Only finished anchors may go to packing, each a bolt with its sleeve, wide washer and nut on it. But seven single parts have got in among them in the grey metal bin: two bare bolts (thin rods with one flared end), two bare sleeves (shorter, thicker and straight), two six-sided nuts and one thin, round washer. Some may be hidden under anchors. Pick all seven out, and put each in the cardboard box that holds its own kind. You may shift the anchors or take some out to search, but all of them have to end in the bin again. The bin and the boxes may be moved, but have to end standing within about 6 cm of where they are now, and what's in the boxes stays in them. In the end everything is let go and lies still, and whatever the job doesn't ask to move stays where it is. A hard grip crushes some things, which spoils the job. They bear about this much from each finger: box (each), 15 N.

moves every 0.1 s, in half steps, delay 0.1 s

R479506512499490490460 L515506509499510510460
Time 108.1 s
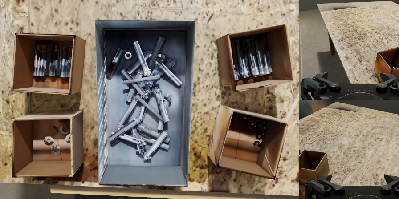C594 R613644229471556577593499536103e607617088 L388645228532557576592500461104e390616087

R456512524497478482460 L528510520499518518460
R423518538496464474460e561438541 L551516534500532528460e445440536
R407524545498454468460e575428560 L561522539499542534460e432430551
R399528546497450466467 L567526541497546536466
R401526548498450468478 L565522541499546534478
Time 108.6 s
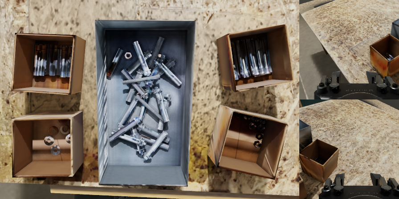C594 R599648238464564568578481559046e619607098 L398649235535565567578519440046e380607095

R399526548500448472491 L569522539499548534491
R399528546500446474500 L569522535499548532500
R397530542498446476500 L570522527494548531500
R391528539498446476500 L570524521492548531500
R382526525492452475500 L571522512488546531500
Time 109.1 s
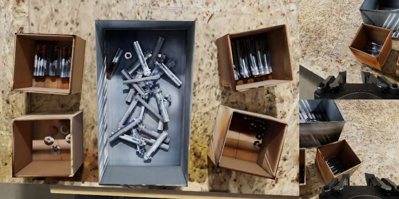C594 R573654250454575548536466587031e635598128 L415656243539578548538534414031e365600119

R375526516488458475500 L570524503482544529500
R369520498484468475500 L572522492478540528500
R372516484478476474500 L569522485474536528500
R371508466474486472500 L566518473472530526500
R374506460474496470500 L564516467470526526500
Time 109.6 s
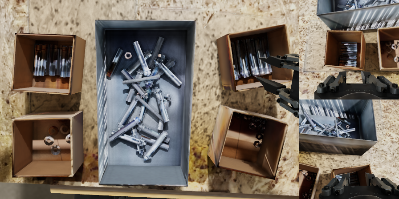C594 R541660250461590522503477597031e633585171 L433662241529594518496520402031e359595152

R394506456473502462500e303200654 L546510474475516520500
R407506459474506454500e243224626 L533508481483510513500
R432504475481508461500e270312580 L509504491492504507500
R449504486490504473500e327396542
R478502500497504488500 Le500486498
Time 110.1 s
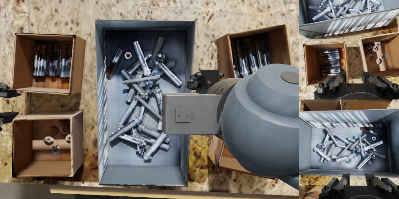C594 R514661238486599501501500600031e594538202 L442665235517598500483503401031e363593174

R494500504 Le500486498
R500500504
hold
hold
hold
